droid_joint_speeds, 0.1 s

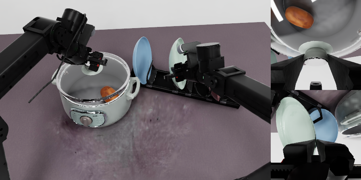R joints 10 81 59 -10 -12 0, 415 -185 182, 74 39 -55, -39 91 13, 4. L joints -29 107 111 -60 0 -1, 423 97 213, 45 -27 -85, 46 89 -4, 48. Camera -165 -5 753, 65 -5 -76, -7 -100 1

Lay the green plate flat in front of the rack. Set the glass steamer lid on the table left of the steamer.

[0.48, -0.88, -0.66, -0.03, 0.53, -0.56, 1.00, 0.53, -0.53, -0.74, 0.15, 0.13, 0.13, 0.96]
